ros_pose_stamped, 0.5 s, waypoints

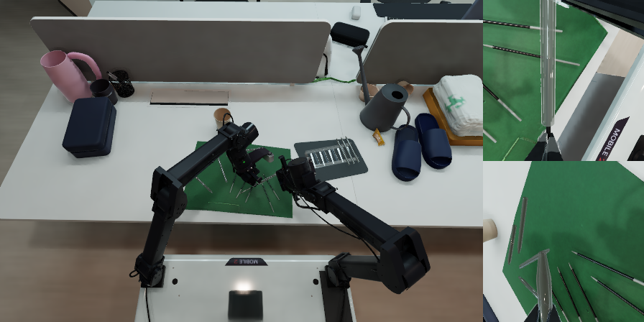R 327 -120 110, 62 34 -71, -62 -35 -70, 8. L 286 -30 117, -30 -38 -87, -75 -47 47, 2. Camera -102 11 958, 49 0 -87, 0 -100 0
right_pose: {position: {x: 0.3269, y: -0.1198, z: 0.1098}, orientation: {x: -0.797, y: 0.469, z: -0.193, w: 0.327}}
right_gripper: {position: 0.0077}
left_pose: {position: {x: 0.2861, y: -0.0304, z: 0.1167}, orientation: {x: 0.855, y: -0.452, z: -0.046, w: 0.249}}
left_gripper: {position: 0.0021}

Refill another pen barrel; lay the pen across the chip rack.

right_pose: {position: {x: 0.3266, y: -0.1195, z: 0.1098}, orientation: {x: -0.797, y: 0.469, z: -0.193, w: 0.328}}
right_gripper: {position: 0.0000}
left_pose: {position: {x: 0.2917, y: -0.0146, z: 0.1339}, orientation: {x: 0.861, y: -0.444, z: -0.044, w: 0.244}}
left_gripper: {position: 0.0130}
